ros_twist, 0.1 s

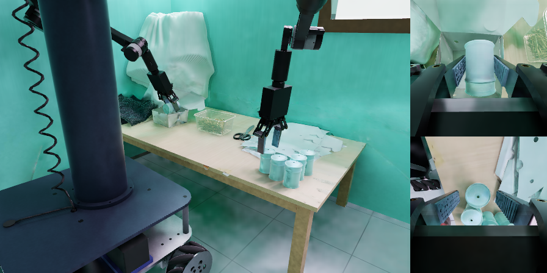R 432 -318 84, 1 7 -100, 100 -8 1, 68. L 537 296 79, 46 -1 -89, 0 -100 1, 47. Camera -319 -758 452, 67 65 -36, 70 -72 0

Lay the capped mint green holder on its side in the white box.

right_twist: {linear: {x: -0.002, y: 0.001, z: -0.074}, angular: {x: 0.00, y: 0.00, z: 0.00}}
right_gripper: {position: 0.069}
left_twist: {linear: {x: 0.020, y: 0.001, z: -0.084}, angular: {x: 0.00, y: 0.01, z: 0.02}}
left_gripper: {position: 0.041}
